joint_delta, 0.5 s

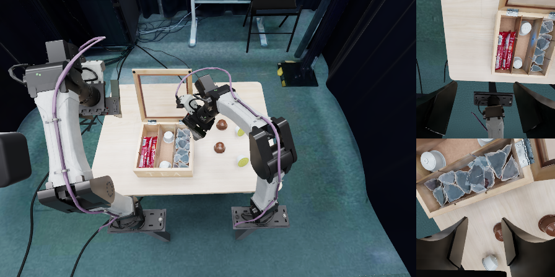R joints 28 103 83 -51 -26 -31, 309 -4 126, 6 53 -85, 89 -41 -19, 53. L joints 12 85 111 -88 4 9, 269 279 316, 47 2 -88, 3 -100 0, 87. Camera -143 -31 866, 50 -1 -87, -3 -100 0

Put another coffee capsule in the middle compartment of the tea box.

R397540568486557472506
